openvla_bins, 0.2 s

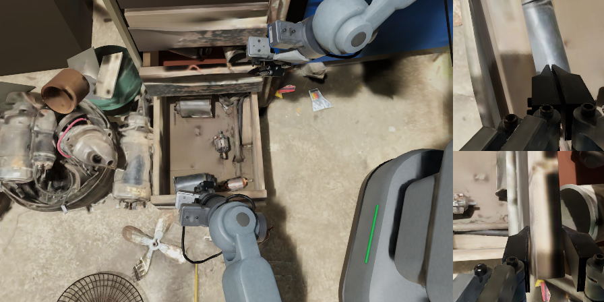R 58 -203 849, -46 3 89, -4 -100 1, 25. L -82 103 949, -33 -14 93, 11 -99 -11, 2. Camera 1187, -1 -27 -96

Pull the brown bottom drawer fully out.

128 128 128 128 128 128 49 128 137 125 128 128 128 5
